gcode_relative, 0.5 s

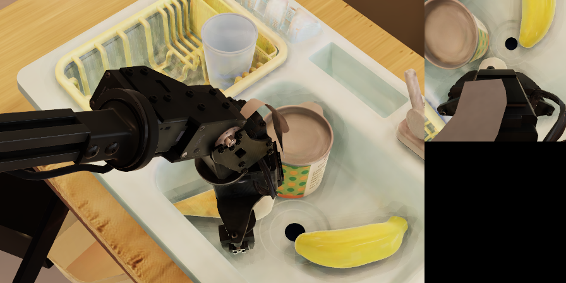R 266 15 19, 19 4 -98, -51 -85 -14, 51. Camera 73 -207 528, 35 46 -82, 79 -61 0

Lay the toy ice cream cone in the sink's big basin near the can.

G91 G1 X-17.4 Y8.4 Z65.7 A0.0 B0.1 C0.0 S52.0
